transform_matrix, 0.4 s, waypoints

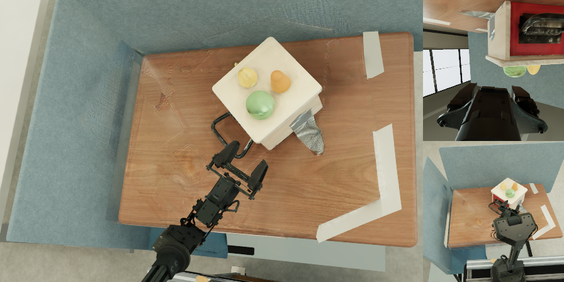R 295 -40 135, 86 -50 -10, 50 86 1, 48. Camera 163 -243 784, 22 38 -90, 14 -92 -35
matrix: -0.085 0.505 0.859 0.295 0.059 0.863 -0.501 -0.040 -0.995 0.008 -0.103 0.135; gripper: 0.048

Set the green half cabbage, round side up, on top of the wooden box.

matrix: -0.093 0.503 0.859 0.285 0.058 0.864 -0.500 -0.045 -0.994 0.004 -0.110 0.138; gripper: 0.049
